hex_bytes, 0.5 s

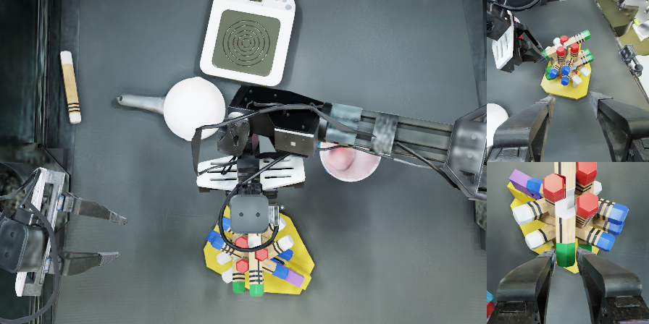R -24 733 -28, 2 78 -63, -100 -1 -4, 19. L -204 606 -59, 83 53 -16, -19 0 -98, 35. Camera 863, -5 100 7, 100 6 0

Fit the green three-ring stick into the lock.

7A380186E800800800FFF8008008008008008006DD
